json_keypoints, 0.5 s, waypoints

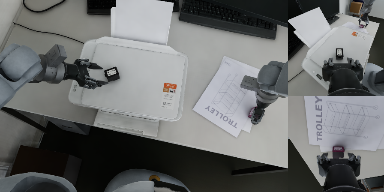R 454 -342 21, -7 -24 -97, 96 -27 0, 85. L 413 275 198, 38 -55 -75, -82 -57 1, 61. Camera 86 53 994, 33 8 -94, 22 -98 0
{"right": {"points": [462.5, -313.2, 137.0, 403.5, -328.1, 21.1, 504.4, -356.9, 20.9]}, "left": {"points": [367.7, 341.0, 287.1, 379.7, 251.9, 197.8, 446.4, 298.6, 197.3]}}

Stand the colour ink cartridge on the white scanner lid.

{"right": {"points": [464.3, -311.3, 137.0, 405.2, -325.8, 20.9, 506.6, -354.8, 20.9]}, "left": {"points": [363.0, 348.4, 302.9, 375.2, 259.2, 213.6, 442.6, 306.3, 213.6]}}
